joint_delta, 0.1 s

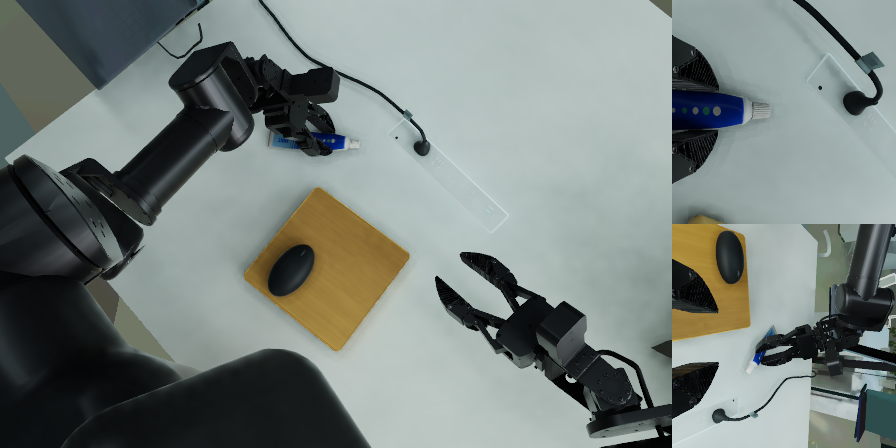R joints -50 -48 87 -95 -37 -8 32, 354 27 214, -3 90 -43, 100 6 5, 45. L joints 0 22 12 -76 -31 15 -64, 395 377 22, 34 -37 -86, -73 -68 0, 35. Camera 142 43 957, 16 20 -97, 77 -64 0

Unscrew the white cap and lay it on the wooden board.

R500500500500500500500499 L513501506471500514487465
